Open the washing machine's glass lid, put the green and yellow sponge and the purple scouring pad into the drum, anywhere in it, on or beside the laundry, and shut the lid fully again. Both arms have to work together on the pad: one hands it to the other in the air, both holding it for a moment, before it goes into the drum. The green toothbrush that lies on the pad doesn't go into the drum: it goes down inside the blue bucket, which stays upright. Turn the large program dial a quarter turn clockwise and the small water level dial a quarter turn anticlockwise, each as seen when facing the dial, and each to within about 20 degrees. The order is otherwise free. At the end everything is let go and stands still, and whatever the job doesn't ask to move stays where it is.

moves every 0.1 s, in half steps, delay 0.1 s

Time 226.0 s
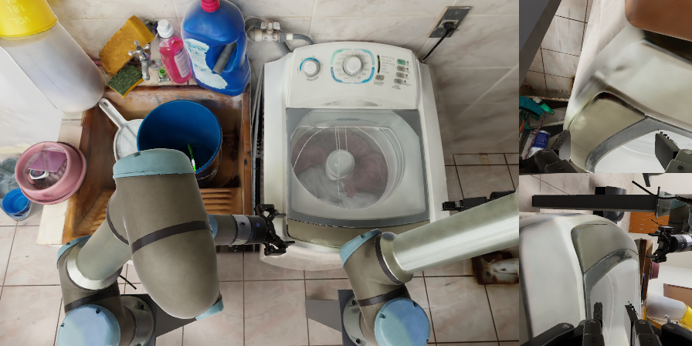C570 R640741311406534505465407491024 L526744294573566519468509594080

L515486496480434508500
L514488498480436508500
L515498496480434508500
L515500496480434508500
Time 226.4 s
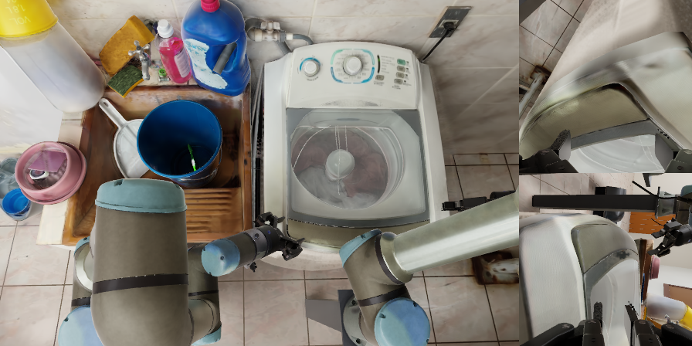C570 R640741311406534505465407491024 L528742293559572536435516574080

L516508494480434508500
L515512496480436508500
L515520496480436508500
L513522495480436508500
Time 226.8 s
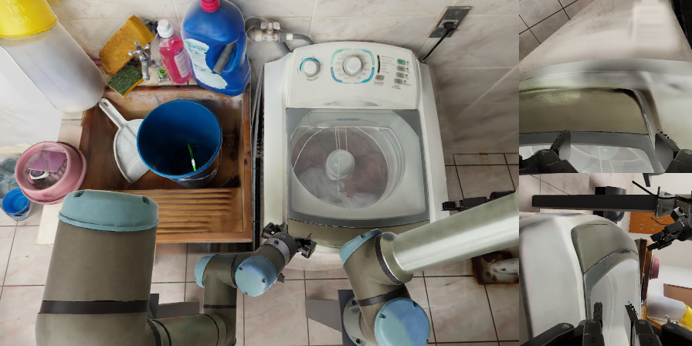C570 R640741311406534505465407491024 L531745293534581547408520534080

L513522495483442507500
L512520496485450504500
L508516496490466503500
L504512498493476503500
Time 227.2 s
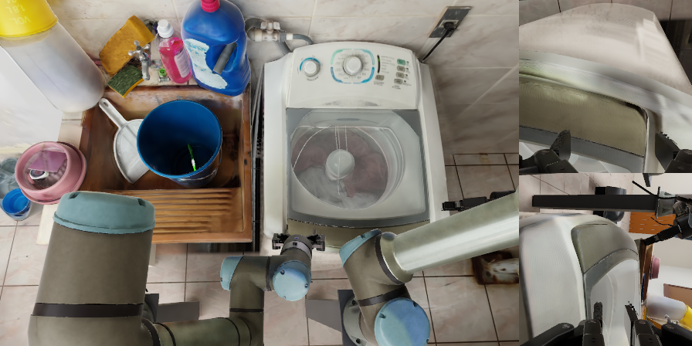C570 R640741311406534505465407491024 L533748292517586547402518503080

L501506498496490502500
hold
hold
hold
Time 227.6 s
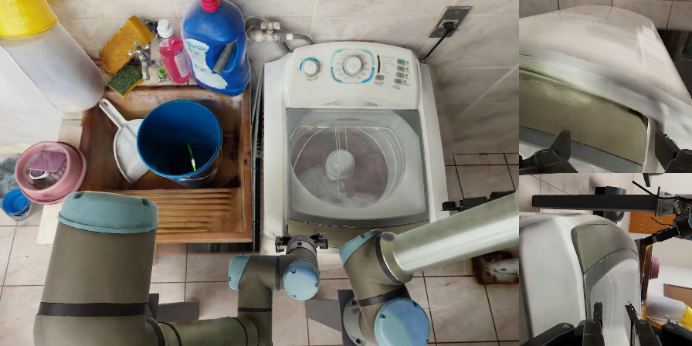C570 R640741311406534505465407491024 L533749292513588546402517495080

hold
L498510506
L499518512500502503500
L500526517499502504500
L503526520499504504500
